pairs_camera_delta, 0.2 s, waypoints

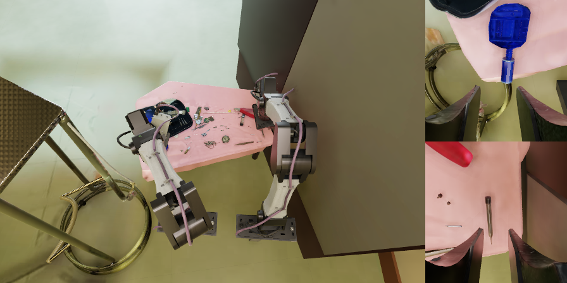R 214 -60 1006, 10 12 99, 98 -17 -8, 27. L -219 42 891, -11 1 99, 95 28 10, 40. Camera 906, 0 -46 -89

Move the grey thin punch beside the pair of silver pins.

R: position x=-13 y=-18 z=-41 rotation rx=+6.4 ry=-0.9 rz=-1.7 grip=+1 | L: position x=+0 y=+0 z=+0 grip=-1
